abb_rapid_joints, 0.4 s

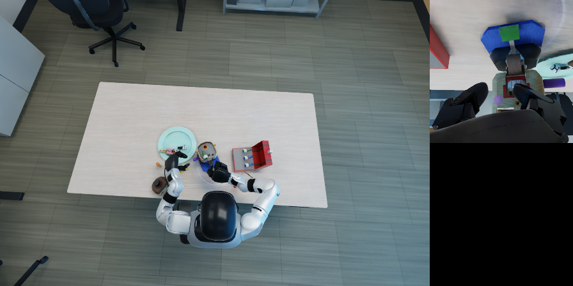R joints -78 -49 116 -11 -70 40 -29, 282 13 112, 75 23 -62, -27 96 3, 32, tips -10 62 131, -11 100 129, -47 41 57. L joints -16 30 -8 -30 22 65 -6, 294 176 120, 28 -61 -74, 91 41 1, 30, tips 4 64 123, 3 103 129, 45 46 56. Camera 65 16 1132, 32 1 -95, 8 -100 1
T_ROB_R: MoveAbsJ [-77.9,-48.9,116.1,-10.8,-69.8,40.2,-29.1], vmax, fine, tool0;
T_ROB_R: g_MoveTo 31.8;
T_ROB_R: Set_thumb [-9.8,61.7,130.9];
T_ROB_R: Set_index [-10.8,100.2,129.2];
T_ROB_R: Set_middle [-47.3,40.7,57.2];
T_ROB_L: MoveAbsJ [-16.1,30.2,-7.8,-30.3,22.3,64.6,-6.3], vmax, fine, tool0;
T_ROB_L: g_MoveTo 30.1;
T_ROB_L: Set_thumb [3.5,64.1,123.2];
T_ROB_L: Set_index [3.1,102.6,129.0];
T_ROB_L: Set_middle [45.0,46.1,56.3];

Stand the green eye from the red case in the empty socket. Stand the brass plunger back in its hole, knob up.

T_ROB_R: MoveAbsJ [-74.6,-53.5,111.1,-13.1,-60.9,46.7,-22.0], vmax, fine, tool0;
T_ROB_R: g_MoveTo 39.4;
T_ROB_R: Set_thumb [-9.8,61.9,130.9];
T_ROB_R: Set_index [-10.6,99.7,129.1];
T_ROB_L: MoveAbsJ [-12.0,42.4,-2.5,-24.4,20.1,48.8,-10.9], vmax, fine, tool0;
T_ROB_L: g_MoveTo 37.0;
T_ROB_L: Set_thumb [3.5,64.5,123.1];
T_ROB_L: Set_index [3.1,102.5,129.0];
T_ROB_L: Set_middle [45.0,46.1,56.2];
